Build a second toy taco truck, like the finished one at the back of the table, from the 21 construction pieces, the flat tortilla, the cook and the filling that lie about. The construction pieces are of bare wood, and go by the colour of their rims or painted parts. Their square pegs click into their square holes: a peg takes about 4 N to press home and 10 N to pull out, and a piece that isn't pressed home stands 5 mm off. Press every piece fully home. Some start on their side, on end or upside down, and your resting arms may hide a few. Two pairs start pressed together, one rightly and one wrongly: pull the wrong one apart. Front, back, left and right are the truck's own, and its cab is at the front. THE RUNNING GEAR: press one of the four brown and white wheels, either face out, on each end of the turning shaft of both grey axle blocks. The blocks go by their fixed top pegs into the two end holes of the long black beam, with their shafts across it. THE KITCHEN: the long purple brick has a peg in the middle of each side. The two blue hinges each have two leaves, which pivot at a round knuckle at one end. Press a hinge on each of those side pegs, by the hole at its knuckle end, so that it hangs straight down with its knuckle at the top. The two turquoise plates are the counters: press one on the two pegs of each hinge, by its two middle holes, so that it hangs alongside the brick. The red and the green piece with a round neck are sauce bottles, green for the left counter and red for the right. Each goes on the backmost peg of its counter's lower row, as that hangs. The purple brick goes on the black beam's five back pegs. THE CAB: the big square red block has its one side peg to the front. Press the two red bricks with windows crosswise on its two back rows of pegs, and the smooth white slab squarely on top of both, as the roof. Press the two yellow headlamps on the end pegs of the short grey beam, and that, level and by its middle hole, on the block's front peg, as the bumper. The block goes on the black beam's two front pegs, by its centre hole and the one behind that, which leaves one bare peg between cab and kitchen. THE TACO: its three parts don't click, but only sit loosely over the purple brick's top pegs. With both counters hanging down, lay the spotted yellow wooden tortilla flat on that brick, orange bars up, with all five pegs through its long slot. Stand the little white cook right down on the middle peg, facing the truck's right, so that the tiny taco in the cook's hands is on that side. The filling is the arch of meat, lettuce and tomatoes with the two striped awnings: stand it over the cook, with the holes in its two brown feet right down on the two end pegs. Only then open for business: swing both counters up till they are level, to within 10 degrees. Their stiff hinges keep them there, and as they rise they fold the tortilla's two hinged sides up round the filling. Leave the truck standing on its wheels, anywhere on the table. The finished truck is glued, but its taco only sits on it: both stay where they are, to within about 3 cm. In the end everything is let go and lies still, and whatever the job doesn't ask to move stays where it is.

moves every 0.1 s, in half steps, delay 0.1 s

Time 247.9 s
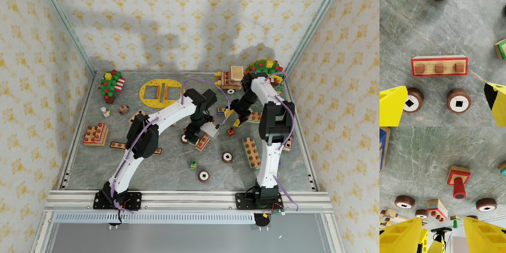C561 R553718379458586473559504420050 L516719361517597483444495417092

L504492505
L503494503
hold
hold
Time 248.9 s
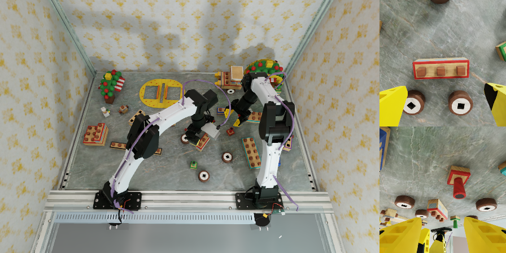C561 R553718379458586473559504420050 L517720360518597483443496418092

L517542504
L514538503
L514538503
L512536503
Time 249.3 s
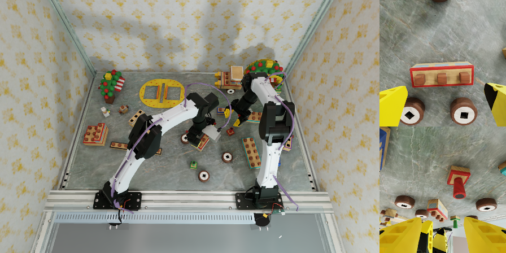C561 R553718379458586473559504420050 L518724360518597483442496418092

L512536502
L512536502
L510532502
L508526503
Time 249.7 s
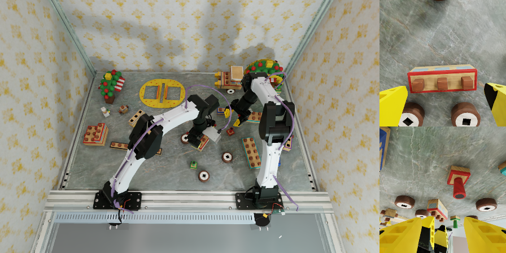C561 R553718379458586473559504420050 L519726359518597483442497419092

L508522503
L506522504
L506520504
L505520502
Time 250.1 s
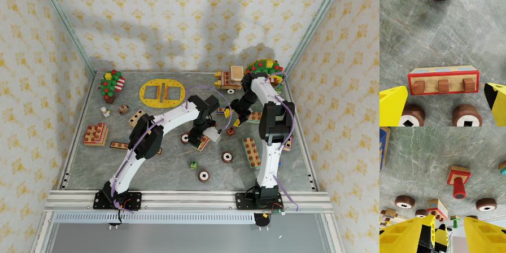C561 R553718379458586473559504420050 L519727360518597484442497419092

L505518502
L503510501
L503504503
hold
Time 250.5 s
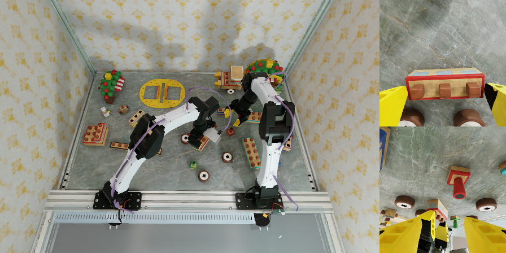C561 R553718379458586473559504420050 L520729360519597484443497418092

hold
L499498498498502501460
L499498498498502501460
L499498498498502501460
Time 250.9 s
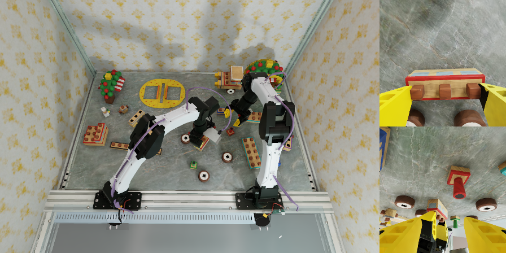C561 R553718379458586473559504420050 L520729360519597484443498418077

L499498498500502500460
L499498498500502500460
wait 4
L499482498
L499466498
L499450498
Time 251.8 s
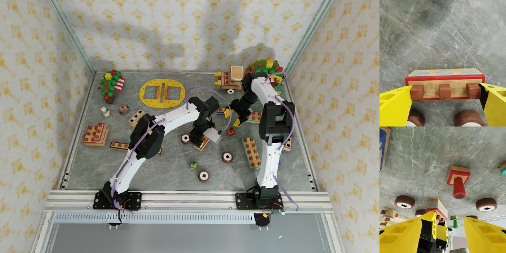C561 R553718379458586473559504420050 L520729360519597484443498418077

L499442498
L490434496498484505490
L480430493495468509490
L465430493494454511490
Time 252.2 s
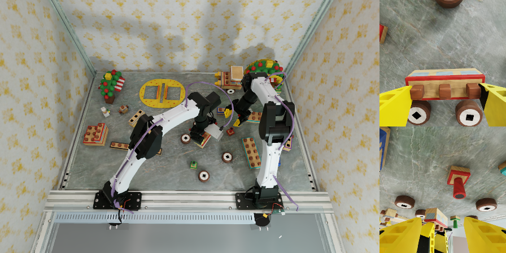C561 R553718379458586473559504420050 L521721361520597485445499416077

L453426496497446512490
L440418502500440511490
L432406505503438507490
L421408508505436507490
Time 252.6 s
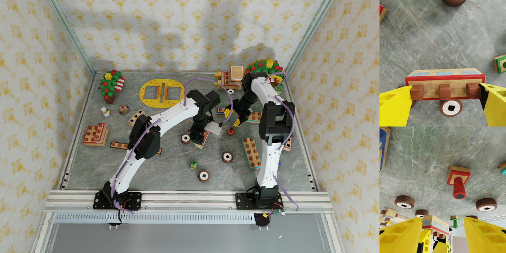C561 R553718379458586473559504420050 L517717359516597485464491407077

L412418513505434507490
L409434515504432509490
L410442512504434509490
L411446511504434509490
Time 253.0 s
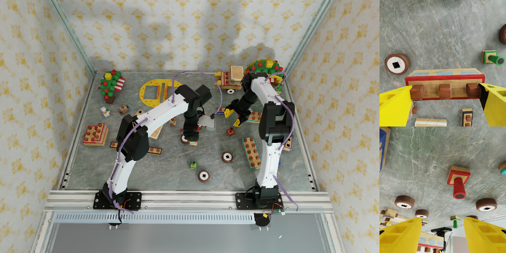C561 R553718379458586473559504420050 L507709360516598489492490401077

L411446510505434507490
L410446512507434506490
L409448510507434506490
L410450512509434505490
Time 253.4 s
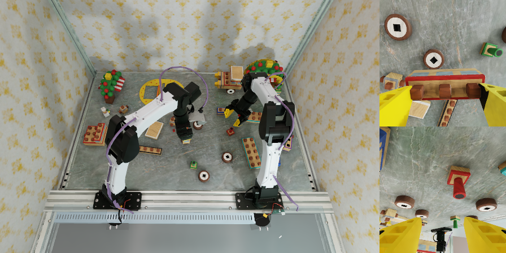C561 R553718379458586473559504420050 L496705360514599492521489403077

L409456510507436506490
L409458510507436506490
L409460510508436508490
L407462507508436508490
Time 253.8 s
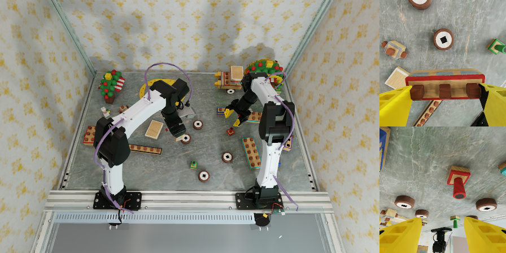C561 R553718379458586473559504420050 L485702362512599496548490413077

L406464503508436508490
L406466503509436507490
L406466503509436507490
L406468503509436507490
